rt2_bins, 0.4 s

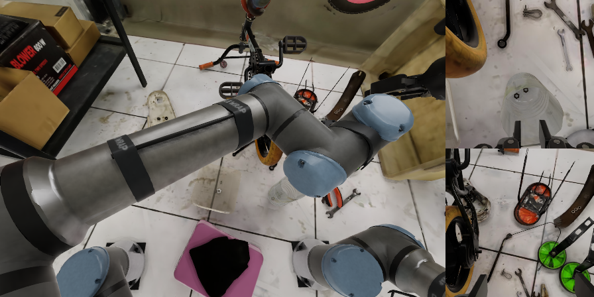R 373 -386 423, 48 2 -87, 1 -100 -2, 87. L 234 -240 218, 0 0 -100, -34 -94 0, 22. Camera 67 7 743, 45 -3 -89, -1 -100 3

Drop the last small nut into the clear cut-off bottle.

0 128 128 128 128 128 128 0 128 128 145 128 128 128 193
